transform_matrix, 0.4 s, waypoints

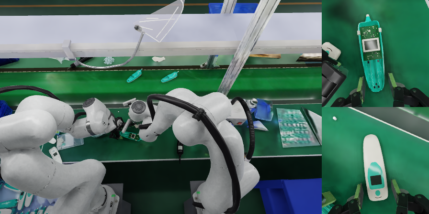R 440 117 15, 22 13 -97, 50 -87 -1, 58. L 365 202 17, -11 -33 -94, -96 30 1, 49. Camera -97 -8 1145, 50 -3 -87, -3 -100 1
right matrix: 0.839 0.497 0.220 0.440 0.480 -0.868 0.132 0.117 0.257 -0.005 -0.967 0.015; gripper: 0.058
left matrix: -0.276 -0.955 -0.107 0.365 -0.896 0.296 -0.330 0.202 0.347 0.005 -0.938 0.017; gripper: 0.049

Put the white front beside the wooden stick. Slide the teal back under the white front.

right matrix: 0.840 0.496 0.220 0.440 0.478 -0.868 0.131 0.118 0.256 -0.005 -0.967 0.014; gripper: 0.054
left matrix: -0.279 -0.955 -0.104 0.366 -0.897 0.297 -0.327 0.202 0.343 0.002 -0.939 0.017; gripper: 0.045
